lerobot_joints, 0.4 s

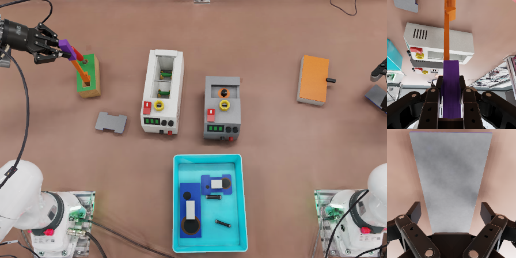R joints -39 21 15 -132 -38 136 -33, 405 -757 33, -28 -25 -93, 67 -75 -1, 87. L joints 60 -14 -45 -133 -59 102 -56, 480 437 315, 10 -73 -67, 99 14 0, 24. Camera -38 27 1054, 32 1 -95, -1 -100 -1
{"right_j1.pos": -38.9, "right_j2.pos": 21.2, "right_j3.pos": 15.4, "right_j4.pos": -132.0, "right_j5.pos": -37.8, "right_j6.pos": 136.5, "right_j7.pos": -33.1, "right_grip.pos": 99, "left_j1.pos": 60.4, "left_j2.pos": -14.2, "left_j3.pos": -44.8, "left_j4.pos": -133.4, "left_j5.pos": -58.9, "left_j6.pos": 101.6, "left_j7.pos": -56.4, "left_grip.pos": 27}

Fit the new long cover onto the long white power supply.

{"right_j1.pos": -39.0, "right_j2.pos": 20.7, "right_j3.pos": 15.5, "right_j4.pos": -132.3, "right_j5.pos": -37.7, "right_j6.pos": 136.5, "right_j7.pos": -33.3, "right_grip.pos": 100, "left_j1.pos": 62.8, "left_j2.pos": -3.6, "left_j3.pos": -44.5, "left_j4.pos": -131.2, "left_j5.pos": -55.3, "left_j6.pos": 107.1, "left_j7.pos": -51.7, "left_grip.pos": 0}
